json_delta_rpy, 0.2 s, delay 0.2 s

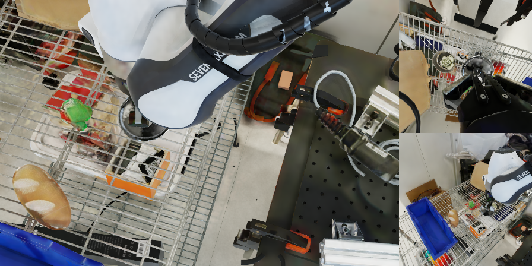R 587 42 114, 1 1 -100, -34 94 0, 18. Camera 360 366 842, 16 -40 -90, -93 -37 0

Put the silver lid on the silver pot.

{"arm": {"position": {"x": 6.2, "y": -18.7, "z": -2.1}, "grip": 0.00}}
